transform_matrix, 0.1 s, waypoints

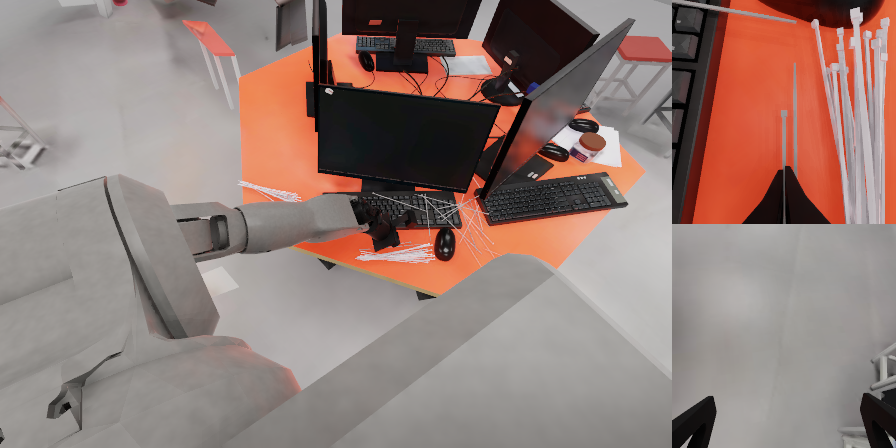R 594 -289 151, 78 -8 -63, 0 -99 13, 89. L 503 410 14, 53 -27 -80, -44 -90 0, 1. Base. Head 58 58. Camera 80 82 875, 30 47 -83, 84 -54 0
right matrix: 0.631 0.002 0.776 0.594 0.101 -0.992 -0.080 -0.289 0.770 0.129 -0.626 0.151; gripper: 0.089
left matrix: 0.720 -0.443 0.534 0.503 -0.354 -0.897 -0.266 0.410 0.597 0.003 -0.802 0.014; gripper: 0.001
base: 0.000 0.000 0.000
head: 1.020 1.004

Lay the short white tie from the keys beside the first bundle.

right matrix: 0.630 0.001 0.776 0.594 0.099 -0.992 -0.080 -0.289 0.770 0.128 -0.625 0.151
left matrix: 0.722 -0.440 0.534 0.503 -0.354 -0.898 -0.262 0.410 0.595 0.000 -0.804 0.015; gripper: 0.000
